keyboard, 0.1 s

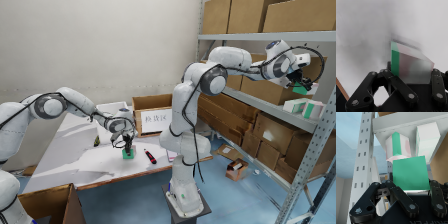R 759 251 887, 75 65 11, -11 -5 99, 60. L -282 767 975, 0 100 1, -5 -1 100, 63. Camera 808, 0 41 91, 100 0 0

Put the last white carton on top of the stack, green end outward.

R> d12 w1 e1 x40 L> d1 x40
